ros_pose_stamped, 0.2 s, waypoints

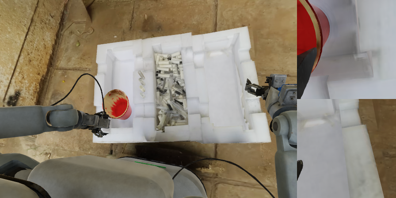R 469 -443 339, 74 6 -67, 7 -100 -1, 101. L 199 232 263, 2 -13 -99, -100 -7 -1, 79. Camera 163 -175 1110, 22 24 -95, 14 -97 -21
right_pose: {position: {x: 0.4694, y: -0.4434, z: 0.3386}, orientation: {x: -0.914, y: -0.031, z: -0.404, w: 0.017}}
right_gripper: {position: 0.1014}
left_pose: {position: {x: 0.1990, y: 0.2317, z: 0.2627}, orientation: {x: 0.731, y: -0.679, z: 0.054, w: 0.042}}
left_gripper: {position: 0.0792}

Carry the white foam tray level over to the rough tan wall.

right_pose: {position: {x: 0.5287, y: -0.4347, z: 0.3186}, orientation: {x: -0.923, y: 0.012, z: -0.384, w: -0.005}}
left_pose: {position: {x: 0.1595, y: 0.2259, z: 0.2427}, orientation: {x: 0.754, y: -0.657, z: 0.002, w: 0.001}}
left_gripper: {position: 0.1014}
